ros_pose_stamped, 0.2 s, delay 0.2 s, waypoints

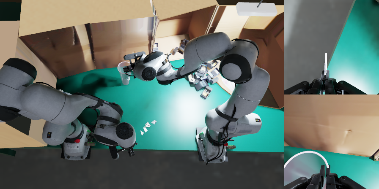R 400 98 169, 59 30 -75, 34 -93 -11, 7. L -89 89 122, 0 0 -100, 93 38 0, 3. Camera -300 29 1284, 42 -1 -91, 2 -100 1
right_pose: {position: {x: 0.3999, y: 0.0978, z: 0.1692}, orientation: {x: -0.924, y: -0.146, z: -0.335, w: 0.110}}
right_gripper: {position: 0.0070}
left_pose: {position: {x: -0.0893, y: 0.0894, z: 0.1224}, orientation: {x: 0.559, y: 0.829, z: 0.000, w: 0.002}}
left_gripper: {position: 0.0027}

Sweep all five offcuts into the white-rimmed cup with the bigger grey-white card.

right_pose: {position: {x: 0.3995, y: 0.0976, z: 0.1768}, orientation: {x: -0.924, y: -0.144, z: -0.337, w: 0.110}}
right_gripper: {position: 0.0000}
left_pose: {position: {x: -0.0894, y: 0.0891, z: 0.1223}, orientation: {x: 0.558, y: 0.830, z: 0.001, w: 0.002}}
left_gripper: {position: 0.0000}
